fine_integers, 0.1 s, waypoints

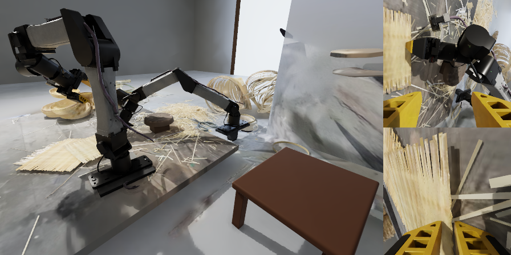R 308 243 94, -8 69 -72, 9 -71 -70, 12. L 269 312 314, 30 -68 -67, 27 -61 74, 52. Camera -520 437 458, 70 -59 -40, -65 -76 0
30793,24279,9428,-23670,-1422,591,1225,26934,31225,31440,22636,4735,2140,5245

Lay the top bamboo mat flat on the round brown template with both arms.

30738,24280,10126,-23247,-1396,618,0,26975,31218,31455,22650,4713,2157,5188
